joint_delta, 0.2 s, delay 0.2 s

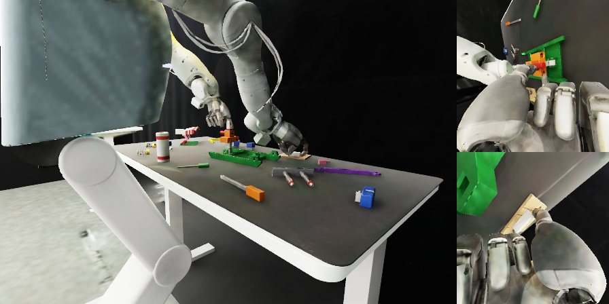R joints 88 2 -67 43 21 -44 -27, 641 -145 18, 50 26 -82, -31 94 11, 54, tips -43 -64 205, -39 -127 205, -18 -75 101, 2 -78 93, 20 -85 82. L joints 110 -19 -63 73 -5 20 -1, 468 69 109, -51 -61 -60, 66 16 -73, 22, tips -45 84 194, -44 115 195, -21 77 100, 0 79 94, 18 86 83. Camera -139 -683 200, 63 75 -19, 77 -64 0

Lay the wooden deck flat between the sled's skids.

R526493501543504490497457r500500500 L508497499499500510499502t500501500i500499500
